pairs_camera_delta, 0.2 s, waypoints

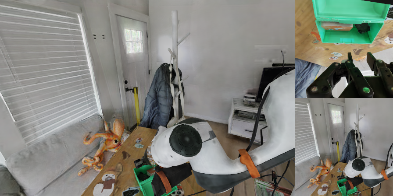R -5 274 548, -25 56 79, -88 22 -43, 36. Camera 578, -6 -93 -36

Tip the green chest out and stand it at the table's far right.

position x=-15 y=+0 z=-1 rotation rx=+1.2 ry=+1.7 rz=+1.2 grip=+1
